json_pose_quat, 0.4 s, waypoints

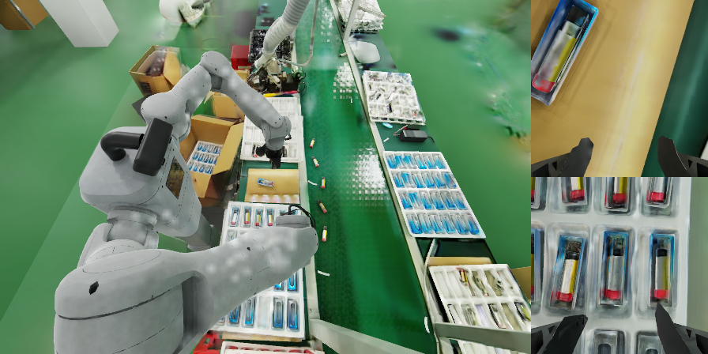R 365 -110 209, 1 21 -98, 100 -3 0, 44. L 334 280 89, -1 0 -100, -24 97 1, 41. Camera 307 -283 917, -1 52 -86, 100 0 -1
{"right": {"position": [0.365, -0.110, 0.209], "rotation": [0.075, -0.714, -0.692, -0.077], "gripper": 0.044}, "left": {"position": [0.334, 0.280, 0.089], "rotation": [0.005, 0.121, -0.993, -0.003], "gripper": 0.041}}

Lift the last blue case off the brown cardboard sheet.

{"left": {"position": [0.309, 0.221, 0.098], "rotation": [0.002, -0.137, -0.991, -0.003]}}
